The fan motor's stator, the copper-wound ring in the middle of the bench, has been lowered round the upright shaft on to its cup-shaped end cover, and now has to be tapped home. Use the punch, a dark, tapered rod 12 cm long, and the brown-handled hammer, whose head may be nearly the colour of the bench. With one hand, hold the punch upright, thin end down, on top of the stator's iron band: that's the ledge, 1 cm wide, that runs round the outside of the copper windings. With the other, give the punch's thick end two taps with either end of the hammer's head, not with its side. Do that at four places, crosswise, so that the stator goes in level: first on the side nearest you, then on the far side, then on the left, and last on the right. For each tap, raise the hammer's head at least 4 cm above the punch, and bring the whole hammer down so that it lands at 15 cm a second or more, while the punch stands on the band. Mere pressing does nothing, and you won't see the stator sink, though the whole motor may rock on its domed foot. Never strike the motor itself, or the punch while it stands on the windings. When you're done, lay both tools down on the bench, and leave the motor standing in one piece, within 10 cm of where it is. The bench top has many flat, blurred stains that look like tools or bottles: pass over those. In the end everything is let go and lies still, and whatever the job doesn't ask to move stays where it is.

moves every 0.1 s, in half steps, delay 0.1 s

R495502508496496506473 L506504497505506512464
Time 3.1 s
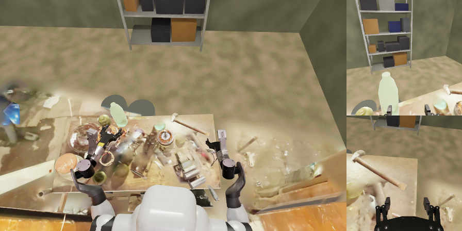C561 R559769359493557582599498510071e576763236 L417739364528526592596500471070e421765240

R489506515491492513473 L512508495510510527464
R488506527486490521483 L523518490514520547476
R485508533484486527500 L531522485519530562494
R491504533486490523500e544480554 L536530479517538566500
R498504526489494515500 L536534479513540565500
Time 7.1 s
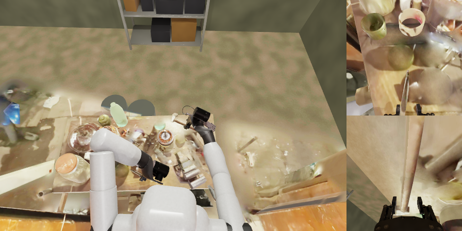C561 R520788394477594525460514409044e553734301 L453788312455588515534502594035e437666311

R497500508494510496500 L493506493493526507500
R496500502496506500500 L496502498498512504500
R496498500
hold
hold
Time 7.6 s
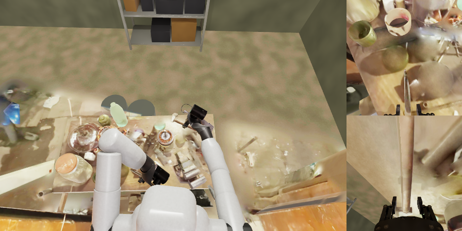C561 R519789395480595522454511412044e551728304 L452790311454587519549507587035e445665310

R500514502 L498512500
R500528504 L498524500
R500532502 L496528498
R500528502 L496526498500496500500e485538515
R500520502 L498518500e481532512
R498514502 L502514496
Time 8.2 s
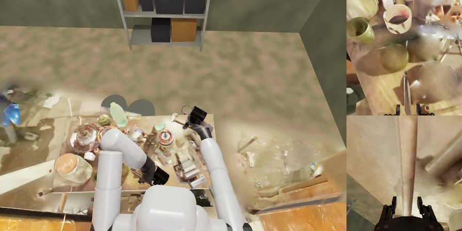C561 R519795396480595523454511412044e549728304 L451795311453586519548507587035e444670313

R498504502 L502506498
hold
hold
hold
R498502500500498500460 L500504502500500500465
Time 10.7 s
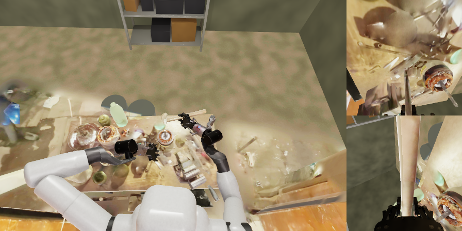C561 R507750386437537568502589454025e571757272 L478760335548586519492483598014e384673285

R489416439553472511490 L528474569503480444490e471566486
R490422449547476510490e497514468 L523480562502484450490e482560495
R489430459540478507490e485510485 L520486554502486456490
R490446475527484508490 L513492541503490470490
R495460486520488506490 L508496527502494480490
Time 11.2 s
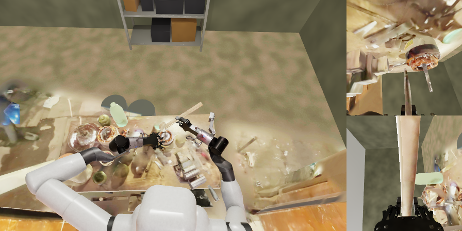C561 R503731373420504560500600494025e573760262 L485753351578555530472489595014e378686283

R499478494510494503490 L507498513501496490490
R502488500 L504500504
R502492500 L502498500
R502492500 L502496500
R502492500
R502492500
R500494500
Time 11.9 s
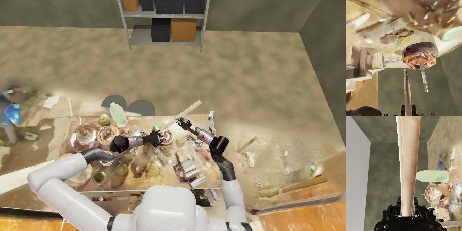C561 R502728371418499557499600500025e574760263 L486753354580550532468490594014e379688283

R500494500
R500496500
hold
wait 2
R502510498 L496520500502502502490
R506520497 L490538499
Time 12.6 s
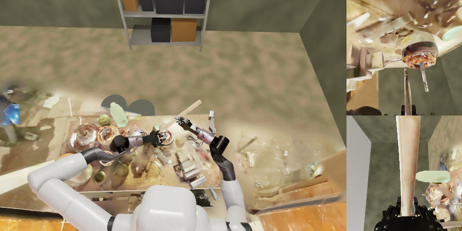C561 R502727371418498557498600501025e574760262 L486753354580550532469490594014e379688284

R508532497 L490538499
R510532499 L496526500
R506522501 L498518500
R502512500e486506495 L494520498
R500506500e486506497 L496514498
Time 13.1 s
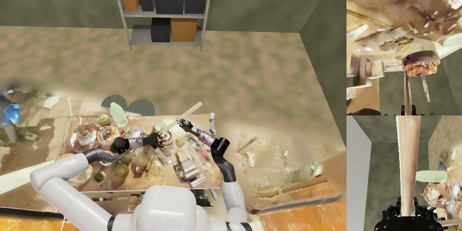C561 R504732371418498557498600501025e574760260 L485759354580550532469489595014e379689285

R498504500 L498508498
R498506500 L498506498
R498506500 L496506498
R498504500 L496506498
L498506498
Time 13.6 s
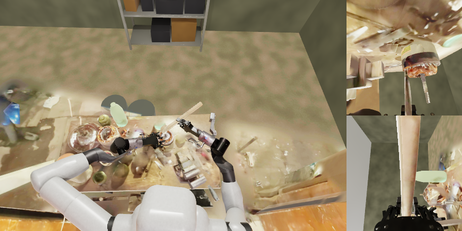C561 R504732371418498557498600501025e573761260 L485759354580550532469489595014e379690285

L498506500
L498506500
L498506500
L498506500
L498504500
L498504500
L498506500
L498504500
L498504500
R502570500 L498504500
R504640500 L498504498
R504542498494500499490 L498504500
R500394496 L498504500
R500384500506500501490
R504454502508502501490
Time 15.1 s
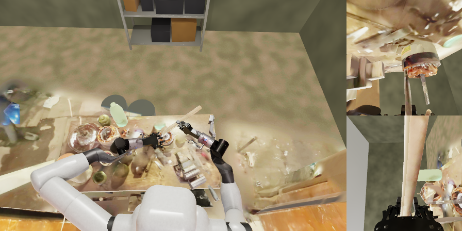C561 R504735371417499556498600499026e571762258 L485760354580550532470489595014e379690285

R504576502
R502644500
R500542498494500499490
R498390498
R500372500506498502490 L500486498
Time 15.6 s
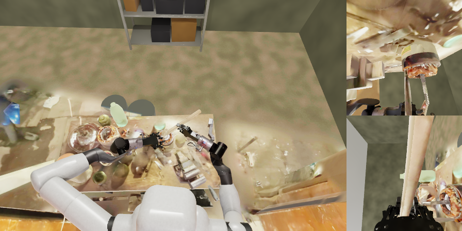C561 R504738371418500557499600498026e570762257 L485760354580550532470489595014e379689284

R504436500506500501490e490496519 L500468498
R504488520e484498521 L477448506498506500490
R503478536 L458434519498514496490
R504484567 L449444576496518496490
R503490585 L456464617492524495490
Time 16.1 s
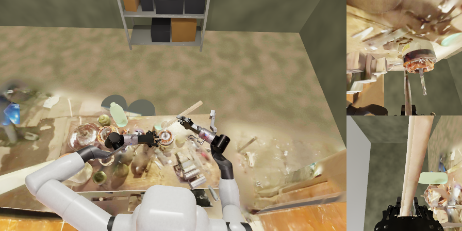C561 R505730376418499557499600500026e568760265 L478753355582553522477494597014e380688284

R502490591 L497480630494526496490e593518612
R502490591 L534494625494524498490e624540621
R502496570 L561508581494520496490
R502498552 L566520548496514496490
R499506530 L543526518498508498490
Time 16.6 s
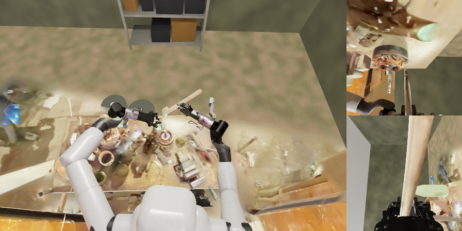C561 R505731396418499557499600500026e566752281 L481753380585552500498503600014e402693307

R499506514 L523522508
R500502504e514494503 L510506505
Re516494501 L508494501
R506496502 L506486502
R504496502 L506486502
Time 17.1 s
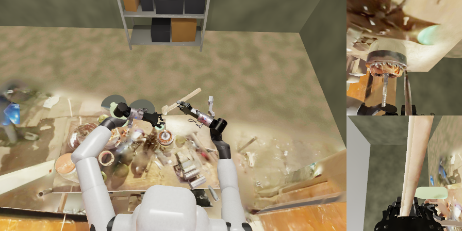C561 R505733399417499556499600500026e567750284 L485759381585552498500504600014e409697310

R504494502 L504486502
R504494502 L504486502
R502496500 L504490500
L502494500
L502496502
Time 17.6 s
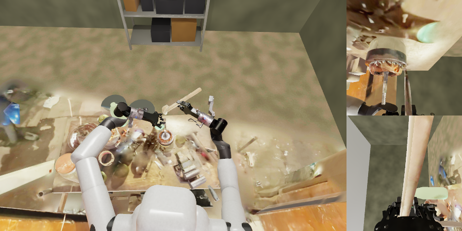C561 R505732399418499557499600500026e567750284 L485758381585552498500503600014e408697310

L502496502
hold
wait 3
R500508500 L502508498
R500518498 L502514496500500502490
R500520498 L500520496
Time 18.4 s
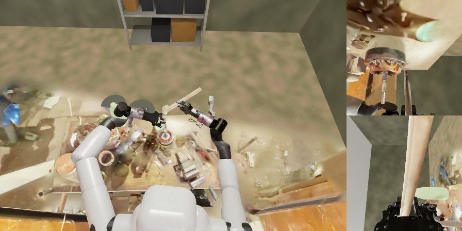C561 R505732399418498557498600501026e567750284 L485758382586551499500503600014e409697310

R500512498 L496520498
R500574500 L496516500
R500642500 L496508500
R500550498494500498490 L496508498
R498402496 L496508498
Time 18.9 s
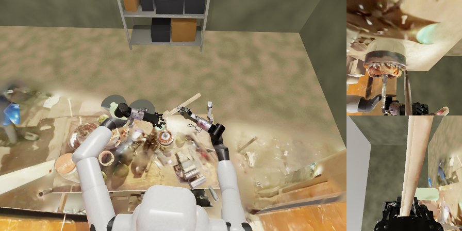C561 R506748399418499557499600501027e567751282 L486759381586552499500503600014e409698310

R496388500 L496508498
R498454502e507492509 L496508498
R498580502e509504493 L496508498
R500650500 L496508498
R500550498492498497490 L498506498
